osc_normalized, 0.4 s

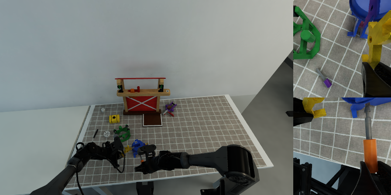R 141 41 74, 17 33 -93, 23 -93 -29, 16. L 214 171 74, 20 -44 -88, -90 -43 1, 12. Camera -101 43 889, 67 -4 -75, -6 -100 0

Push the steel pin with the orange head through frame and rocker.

[0.000, 0.000, 0.000, 0.000, 0.000, 0.000, 1.00, 0.025, -0.008, 0.006, -0.009, -0.010, 0.014, 1.00]
